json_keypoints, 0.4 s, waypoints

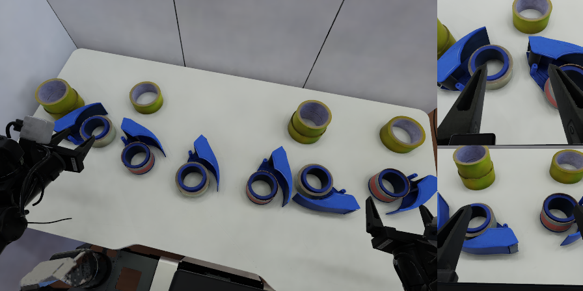R 253 -296 196, 95 6 -32, 5 -100 -3, 97. L 267 380 163, 89 0 -46, -3 -100 -5, 60. Camera 77 8 690, 41 10 -91, 23 -97 0
{"right": {"points": [139.8, -303.6, 233.8, 250.3, -237.9, 197.6, 256.4, -354.9, 193.6]}, "left": {"points": [160.4, 379.6, 217.3, 266.1, 339.5, 160.5, 268.2, 419.7, 164.8]}}

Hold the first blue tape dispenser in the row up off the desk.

{"right": {"points": [181.7, -231.6, 247.3, 264.6, -141.7, 193.5, 302.3, -252.7, 194.1]}, "left": {"points": [221.2, 483.7, 209.7, 293.2, 425.0, 124.0, 321.4, 498.5, 134.1]}}
